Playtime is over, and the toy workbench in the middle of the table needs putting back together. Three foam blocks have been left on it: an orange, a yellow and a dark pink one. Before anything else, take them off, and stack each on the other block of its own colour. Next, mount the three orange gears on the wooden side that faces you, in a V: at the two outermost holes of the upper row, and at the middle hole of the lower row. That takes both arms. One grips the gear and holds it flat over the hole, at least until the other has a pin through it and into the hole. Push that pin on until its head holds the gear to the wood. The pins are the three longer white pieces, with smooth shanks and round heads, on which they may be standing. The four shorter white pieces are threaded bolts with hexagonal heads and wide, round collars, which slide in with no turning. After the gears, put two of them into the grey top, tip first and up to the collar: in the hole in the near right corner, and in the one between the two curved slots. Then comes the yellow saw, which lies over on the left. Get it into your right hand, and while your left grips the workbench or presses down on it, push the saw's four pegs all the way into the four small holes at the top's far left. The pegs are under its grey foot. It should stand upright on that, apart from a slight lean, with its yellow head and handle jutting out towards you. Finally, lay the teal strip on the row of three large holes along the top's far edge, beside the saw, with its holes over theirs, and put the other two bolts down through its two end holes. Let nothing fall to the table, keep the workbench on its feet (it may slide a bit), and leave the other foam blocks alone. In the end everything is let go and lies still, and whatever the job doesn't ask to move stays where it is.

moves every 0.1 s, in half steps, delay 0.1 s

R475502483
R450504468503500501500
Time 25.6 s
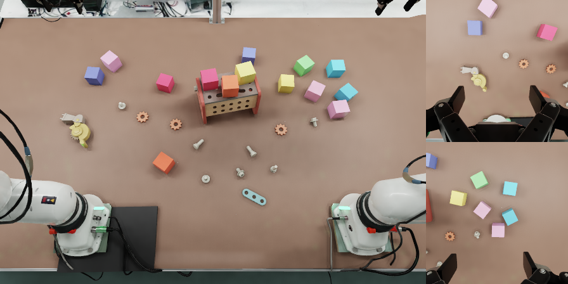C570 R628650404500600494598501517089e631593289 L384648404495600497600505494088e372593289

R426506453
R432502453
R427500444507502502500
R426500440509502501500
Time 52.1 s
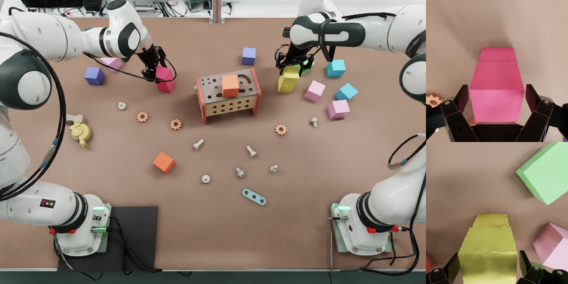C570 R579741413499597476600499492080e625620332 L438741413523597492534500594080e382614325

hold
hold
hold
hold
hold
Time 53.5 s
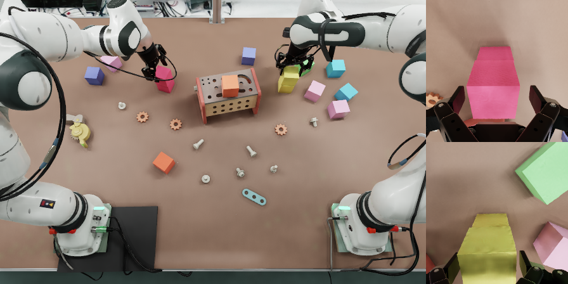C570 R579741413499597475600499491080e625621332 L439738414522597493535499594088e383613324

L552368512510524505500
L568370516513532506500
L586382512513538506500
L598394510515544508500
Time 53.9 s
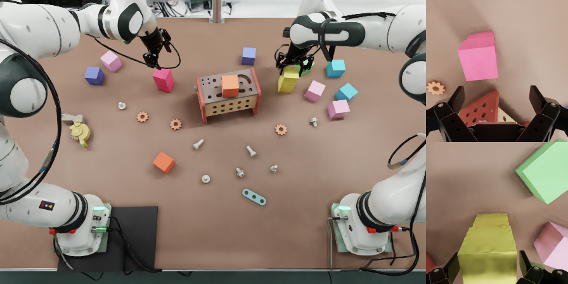C570 R579741413498597475600500491080e625621332 L448717418518598499547492588089e385609319

L603412500515548508500
L604426489516552510500
L596444479514550510500
L590456473512548511500
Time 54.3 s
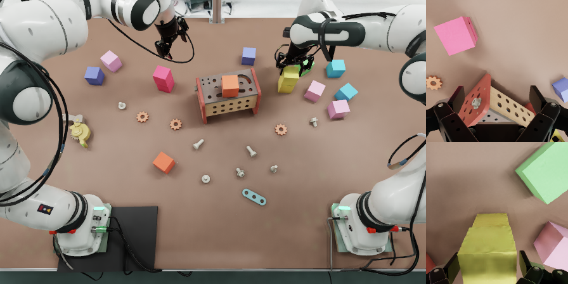C570 R579741413498597475600500491080e625621332 L462705418514599505563487577089e389609317

L570470477507540508500
L566474476507538508500
L568476476508540510500
L560480478506536511500
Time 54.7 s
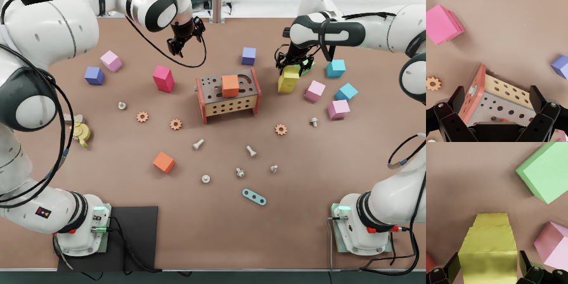C570 R579741412498597475600500491080e625621332 L475699414510599511578485561089e394609315

L569482471506538511500
L574484468506540513500
L566488470506536511500
L569494461504536511500
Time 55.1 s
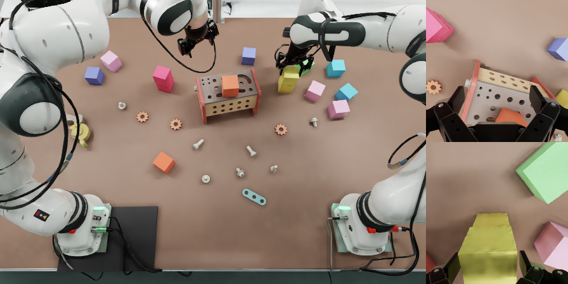C570 R579741412498597475600500491080e625621332 L484696409507599515587487548089e398610313

L569500454504536513500
L565502454504536513500
L565510447504534513500
L563516442504534513500
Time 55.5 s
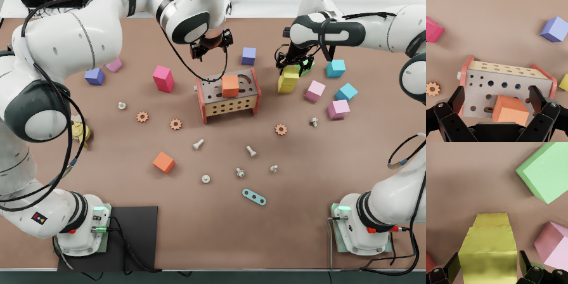C570 R579741412498597475600500491080e625621332 L495696402504598519594490533089e402611312

L557518442502532514500
L540516455499526511500
L532516462499522511500
L524514469499520509500
